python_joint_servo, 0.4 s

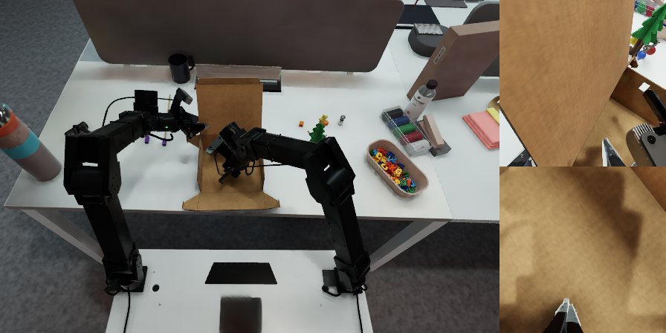R joints 44 123 90 -35 -2 -9, 350 39 15, 22 28 -93, 79 -61 0, 0. L joints -3 107 73 -9 55 21, 451 134 141, 37 -84 -40, -82 -50 28, 41. Camera -182 -1 871, 54 -2 -84, 0 -100 3
right.servo_j([0.765, 2.153, 1.562, -0.613, -0.027, -0.164])
right.gripper.move(0.000)
left.servo_j([-0.051, 1.867, 1.277, -0.149, 0.966, 0.359])
left.gripper.move(0.041)

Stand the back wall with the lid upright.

right.servo_j([0.766, 2.160, 1.567, -0.626, -0.026, -0.162])
left.servo_j([-0.062, 1.859, 1.276, -0.158, 1.004, 0.369])
left.gripper.move(0.040)
